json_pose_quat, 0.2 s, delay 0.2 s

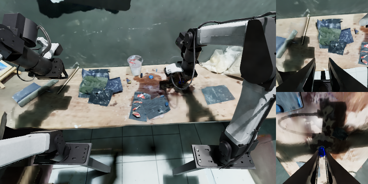R 341 -211 53, -3 -1 -100, 99 11 -3, 19. L 251 319 191, 40 -1 -91, -1 -100 1, 34. Camera -90 -9 559, 58 4 -81, 2 -100 -3
{"right": {"position": [0.341, -0.211, 0.053], "rotation": [0.009, -0.666, -0.746, 0.013], "gripper": 0.019}, "left": {"position": [0.251, 0.319, 0.191], "rotation": [0.005, 0.978, -0.002, 0.206], "gripper": 0.034}}

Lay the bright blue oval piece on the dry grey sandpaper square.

{"right": {"position": [0.312, -0.321, 0.055], "rotation": [0.003, -0.868, -0.497, 0.005], "gripper": 0.012}, "left": {"rotation": [0.005, 0.979, -0.003, 0.206], "gripper": 0.035}}
